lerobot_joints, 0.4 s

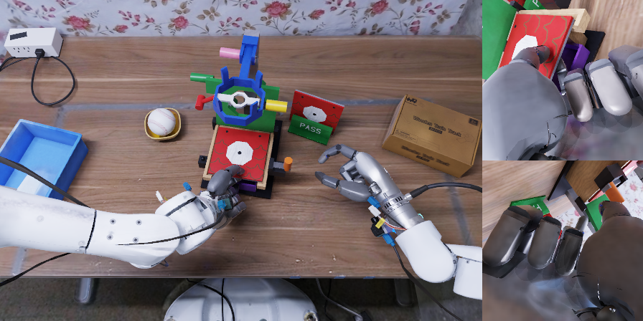R joints 5 -76 -118 -103 26 30 -44, 503 -184 129, 30 85 -44, -93 36 6, 22, tips -45 -145 233, -43 -175 233, -19 -143 134, -1 -140 129, 18 -149 122. L joints -28 37 127 -120 -154 -40 43, 519 -11 89, 65 -74 -18, -20 7 -98, 5, tips -52 158 220, -52 171 222, -29 149 127, -8 150 123, 8 157 114. Camera 149 -4 863, 46 -1 -89, -4 -100 -1
{"right_j1.pos": 4.8, "right_j2.pos": -76.5, "right_j3.pos": -118.4, "right_j4.pos": -103.0, "right_j5.pos": 25.9, "right_j6.pos": 29.8, "right_j7.pos": -44.4, "right_grip.pos": 23, "right_thumb_x.pos": -45.5, "right_thumb_y.pos": -144.5, "right_thumb_z.pos": 233.4, "right_index_x.pos": -43.2, "right_index_y.pos": -175.2, "right_index_z.pos": 233.2, "right_middle_x.pos": -18.9, "right_middle_y.pos": -142.6, "right_middle_z.pos": 133.7, "right_ring_x.pos": -1.1, "right_ring_y.pos": -140.2, "right_ring_z.pos": 128.6, "right_little_x.pos": 18.4, "right_little_y.pos": -148.8, "right_little_z.pos": 122.4, "left_j1.pos": -27.8, "left_j2.pos": 36.5, "left_j3.pos": 126.5, "left_j4.pos": -120.4, "left_j5.pos": -153.6, "left_j6.pos": -40.4, "left_j7.pos": 42.6, "left_grip.pos": 5, "left_thumb_x.pos": -52.2, "left_thumb_y.pos": 157.7, "left_thumb_z.pos": 220.2, "left_index_x.pos": -52.5, "left_index_y.pos": 171.1, "left_index_z.pos": 221.8, "left_middle_x.pos": -29.0, "left_middle_y.pos": 149.2, "left_middle_z.pos": 126.9, "left_ring_x.pos": -8.3, "left_ring_y.pos": 150.1, "left_ring_z.pos": 122.9, "left_little_x.pos": 8.4, "left_little_y.pos": 157.3, "left_little_z.pos": 113.6}

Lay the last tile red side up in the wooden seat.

{"right_j1.pos": 5.1, "right_j2.pos": -73.6, "right_j3.pos": -118.1, "right_j4.pos": -105.2, "right_j5.pos": 26.7, "right_j6.pos": 25.3, "right_j7.pos": -46.4, "right_grip.pos": 8, "right_thumb_x.pos": -41.5, "right_thumb_y.pos": -152.1, "right_thumb_z.pos": 229.9, "right_index_x.pos": -40.5, "right_index_y.pos": -167.5, "right_index_z.pos": 229.9, "right_middle_x.pos": -18.9, "right_middle_y.pos": -142.6, "right_middle_z.pos": 133.7, "right_ring_x.pos": -1.1, "right_ring_y.pos": -140.2, "right_ring_z.pos": 128.7, "right_little_x.pos": 18.4, "right_little_y.pos": -148.9, "right_little_z.pos": 122.4, "left_j1.pos": -27.8, "left_j2.pos": 36.5, "left_j3.pos": 126.5, "left_j4.pos": -120.4, "left_j5.pos": -153.6, "left_j6.pos": -40.5, "left_j7.pos": 42.7, "left_grip.pos": 17, "left_thumb_x.pos": -55.0, "left_thumb_y.pos": 153.3, "left_thumb_z.pos": 222.7, "left_index_x.pos": -53.5, "left_index_y.pos": 173.6, "left_index_z.pos": 222.9, "left_middle_x.pos": -29.0, "left_middle_y.pos": 149.2, "left_middle_z.pos": 126.9, "left_ring_x.pos": -8.3, "left_ring_y.pos": 150.1, "left_ring_z.pos": 122.8, "left_little_x.pos": 8.4, "left_little_y.pos": 157.3, "left_little_z.pos": 113.6}
